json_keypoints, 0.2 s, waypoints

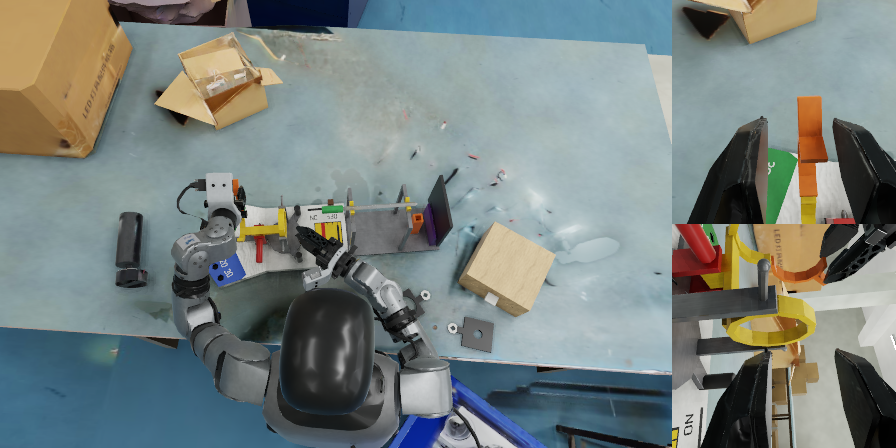R 300 94 120, 53 85 1, 7 -5 100, 34. L 370 247 167, 86 12 -49, 12 -99 -3, 36. Camera -30 9 983, 38 1 -92, 8 -100 2
{"right": {"points": [237.3, -7.8, 118.9, 298.5, 95.6, 92.5, 302.4, 92.8, 146.7]}, "left": {"points": [266.7, 232.8, 225.9, 373.6, 219.7, 166.1, 366.7, 275.0, 167.6]}}

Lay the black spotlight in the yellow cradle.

{"right": {"points": [195.3, -87.3, 116.3, 254.9, 23.9, 110.9, 281.4, -15.1, 174.0]}, "left": {"points": [227.3, 289.6, 244.5, 346.9, 270.0, 209.2, 333.7, 347.0, 208.1]}}
